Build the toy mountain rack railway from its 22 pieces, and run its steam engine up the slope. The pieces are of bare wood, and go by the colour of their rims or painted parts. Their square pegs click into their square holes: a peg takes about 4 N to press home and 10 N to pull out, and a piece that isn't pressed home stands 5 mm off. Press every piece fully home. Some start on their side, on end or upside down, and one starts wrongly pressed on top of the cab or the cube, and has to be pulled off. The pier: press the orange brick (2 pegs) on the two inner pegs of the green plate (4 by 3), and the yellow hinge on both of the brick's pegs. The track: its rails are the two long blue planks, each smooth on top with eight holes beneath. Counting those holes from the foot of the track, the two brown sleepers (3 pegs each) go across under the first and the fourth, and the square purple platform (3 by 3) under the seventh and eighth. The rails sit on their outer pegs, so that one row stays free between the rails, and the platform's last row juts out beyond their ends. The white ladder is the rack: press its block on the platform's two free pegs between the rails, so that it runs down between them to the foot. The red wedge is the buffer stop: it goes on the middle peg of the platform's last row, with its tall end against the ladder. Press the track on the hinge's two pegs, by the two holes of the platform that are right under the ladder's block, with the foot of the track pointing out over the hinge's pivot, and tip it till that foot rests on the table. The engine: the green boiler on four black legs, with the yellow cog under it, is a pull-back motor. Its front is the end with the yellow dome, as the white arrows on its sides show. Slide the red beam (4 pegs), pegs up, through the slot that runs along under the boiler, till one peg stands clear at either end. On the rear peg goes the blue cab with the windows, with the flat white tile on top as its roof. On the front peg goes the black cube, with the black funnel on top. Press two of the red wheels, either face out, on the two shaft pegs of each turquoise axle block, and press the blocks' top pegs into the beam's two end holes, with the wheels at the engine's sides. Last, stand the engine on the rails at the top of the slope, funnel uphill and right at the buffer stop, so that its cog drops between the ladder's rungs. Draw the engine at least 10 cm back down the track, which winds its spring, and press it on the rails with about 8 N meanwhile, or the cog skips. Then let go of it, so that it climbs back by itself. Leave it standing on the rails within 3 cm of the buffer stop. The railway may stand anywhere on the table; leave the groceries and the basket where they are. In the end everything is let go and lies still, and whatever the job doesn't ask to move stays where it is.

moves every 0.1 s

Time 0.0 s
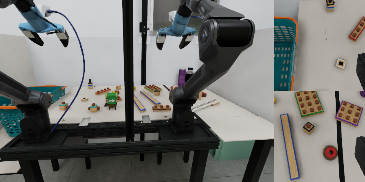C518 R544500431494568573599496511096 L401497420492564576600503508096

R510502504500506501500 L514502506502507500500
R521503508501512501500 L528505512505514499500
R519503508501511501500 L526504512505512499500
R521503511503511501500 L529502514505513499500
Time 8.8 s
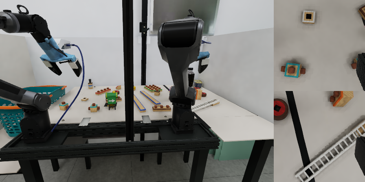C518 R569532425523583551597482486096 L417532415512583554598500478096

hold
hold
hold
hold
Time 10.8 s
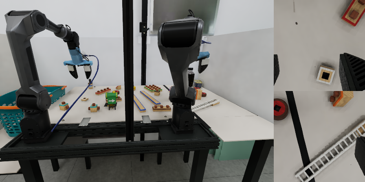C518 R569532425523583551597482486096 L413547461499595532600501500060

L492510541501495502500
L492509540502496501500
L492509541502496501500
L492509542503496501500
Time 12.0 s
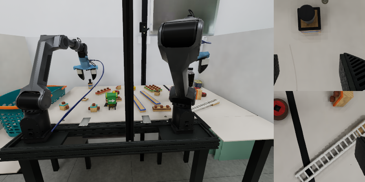C518 R569532425523583551597482486096 L408558501495591541599500512060

L494504522504497501500
L494503520504497501500
L494502520504497501500
L495502518503498501500
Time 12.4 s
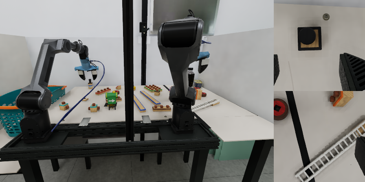C518 R569532425523583551597482486096 L407559507494589544599500514060

L495501515503498501500
L495501512503498501500
L496501511502498501500
L496500511502498501500
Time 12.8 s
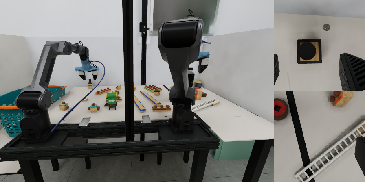C518 R569532425523583551597482486096 L407560511493588546599499515060

L496500510
L496501508501498501500
L496500504
L496500501
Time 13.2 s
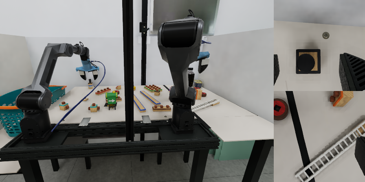C518 R569532425523583551597482486096 L406561513493588548599499516060

L496500500
L496500500
L496500500
L497500499
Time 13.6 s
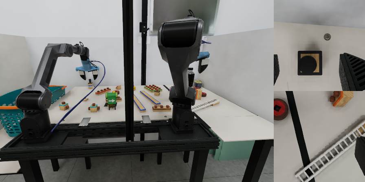C518 R569532425523583551597482486096 L406560514492587548599499517060

L498501499
hold
hold
hold
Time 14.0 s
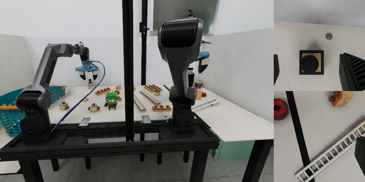C518 R569532425523583551597482486096 L405561513492588547599500517060

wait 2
L500506500
L500512501501500500500
L500513501
L500513502
L500510503
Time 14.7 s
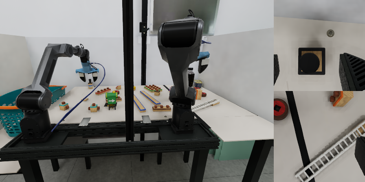C518 R569532425523583551597482486096 L405564513492588547598500517060

L501510503
L501510502
L501511502
L501511502
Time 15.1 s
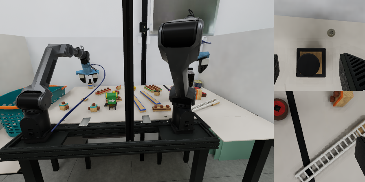C518 R569532425523583551597482486096 L405567513491588547598500518060

L501508502
L501505502
L501503502
L501502502
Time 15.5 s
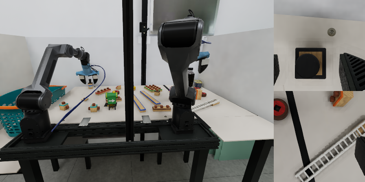C518 R569532425523583551597482486096 L405569513491588547598500518060

L501502501
L501502501
hold
hold
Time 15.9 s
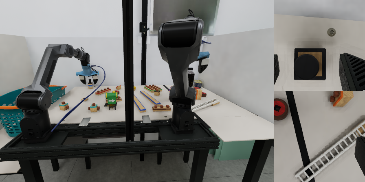C518 R569532425523583551597482486096 L405569513492587548598500517060

hold
L500499500500500500460
L500499500500500500460
L500499500500500500460
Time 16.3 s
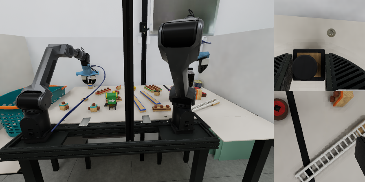C518 R569532425523583551597482486096 L405569513492587548598500517031

L500499500500500500470
L500499500500500500470
L500499500500500500470
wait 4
L506492495501503502490
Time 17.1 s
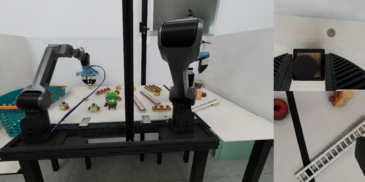C518 R569532425523583551597482486096 L405569513492587548598500517030

L512486490503507503490
L517484484506512506490
L524483483509517509490
L529483480510520510490
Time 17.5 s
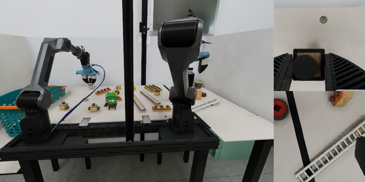C518 R569532425523583551597482486096 L408566508492585551600504509030

L531484477511520509490
L531483474511520508490
L532483473511520507490
L523486482508515505490
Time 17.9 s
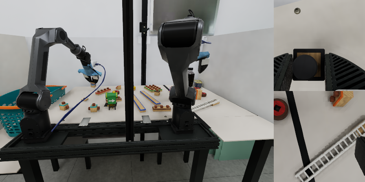C518 R569532425523583551597482486096 L418562498497579562598514486030

L523486482509515504490
L525486477509516504490
L522488480508513504490
L525487479509514503490
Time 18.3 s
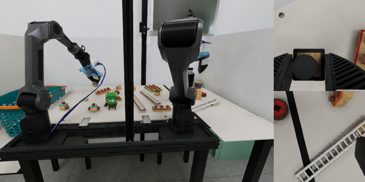C518 R569532425523583551597482486096 L424558491504574567594520473030

L527485476510515503490
L523487479508513502490
L525487477509514502490
L527486474510516502490
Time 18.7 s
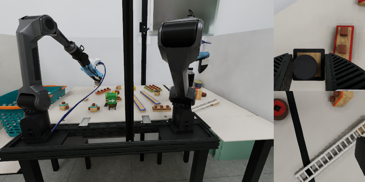C518 R569532425523583551597482486096 L431555483512568572589525461030

L523488477509513501490
L524487476510514501490
L526485473511516501490
L523488477509513501490
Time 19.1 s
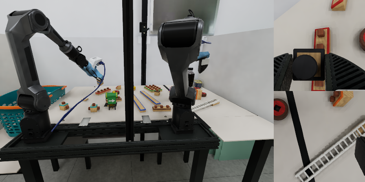C518 R569532425523583551597482486096 L437552475521562575583530452030

L525487475510514500490
L526485472511515500490
L522488476509513500490
L523487474510514500490
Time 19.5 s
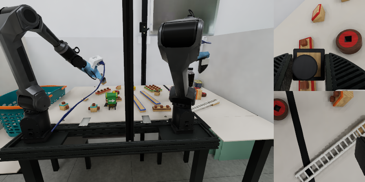C518 R569532425523583551597482486096 L444548466533554577574536443030

L525486471511516499490
L521488475509513499490
L522487474510514498490
L524485470511515497490
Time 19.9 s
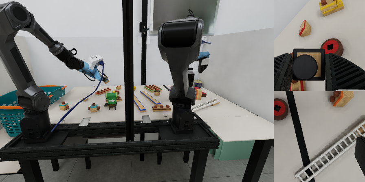C518 R569532425523583551597482486096 L450544458545546577565542437030

L520488476509512498490
L522487473510513498490
L523486469512515497490
L518489476510512498490
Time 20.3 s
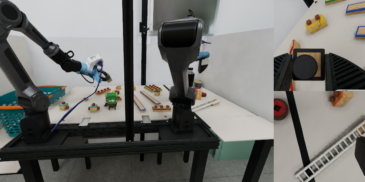C518 R569532425523583551597482486096 L456541450555539574558547433030

L520488474510514497490
L521487472511514497490
L517489476509512497490
L516489477509512496490
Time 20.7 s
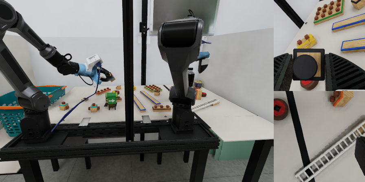C518 R569532425523583551597482486096 L461538443566530569549553431030

L514489479509511496490
L513489479509511496490
L509491485507508497490
L508493488506506497490
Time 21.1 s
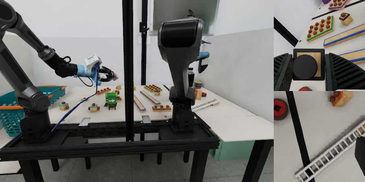C518 R569532425523583551597482486096 L466535436575522563542557430030

L506494489505506497490
L506495490504505497490
L506496490503505497490
L505498491503505497490
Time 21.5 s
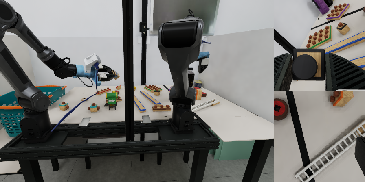C518 R569532425523583551597482486096 L468533433579517559540560430030

L505499491503505498490
L505499491503505498490
L504500494502503498490
L502501497
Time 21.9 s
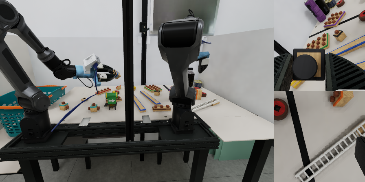C518 R569532425523583551597482486096 L470532431582513556537562431030

L501502498
hold
hold
hold
